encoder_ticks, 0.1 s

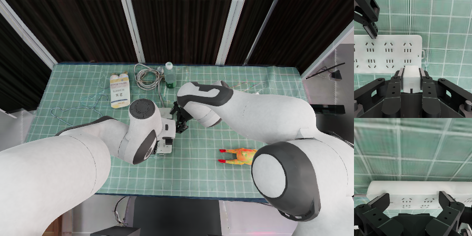R joints -9 44 29 -109 38 144 17, 559 42 33, -13 64 -75, -99 -16 4, 85. L joints -35 7 14 -146 -2 153 22, 430 95 94, 1 2 -100, -100 -8 -1, 24. Camera 200 -28 884, 41 5 -91, 8 -100 -2
1941,2550,2380,803,2478,3687,2239,85,1655,2132,2205,388,2026,3792,2293,24

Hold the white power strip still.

1933,2589,2406,838,2502,3701,2206,85,1658,2167,2197,411,2001,3803,2312,0
